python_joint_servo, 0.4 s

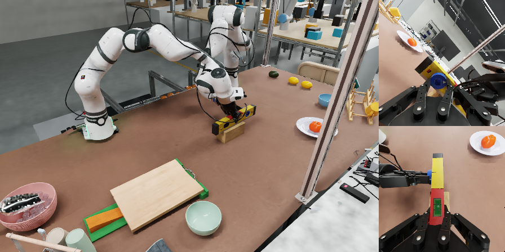R joints 63 41 -16 -92 49 143 -77, 464 81 106, -2 43 -90, 100 4 0, 33. L joints -60 33 -6 -141 116 92 139, 426 181 110, 100 0 -4, 3 -68 73, 48. Camera 1270 -850 857, -67 51 -55, 61 79 -1
right.servo_j([1.091, 0.710, -0.278, -1.614, 0.852, 2.497, -1.342])
right.gripper.move(0.033)
left.servo_j([-1.044, 0.582, -0.097, -2.453, 2.025, 1.614, 2.423])
left.gripper.move(0.048)

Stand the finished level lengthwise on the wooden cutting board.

right.servo_j([1.092, 0.711, -0.279, -1.614, 0.851, 2.497, -1.342])
right.gripper.move(0.000)
left.servo_j([-1.037, 0.596, -0.098, -2.455, 2.052, 1.592, 2.104])
left.gripper.move(0.008)
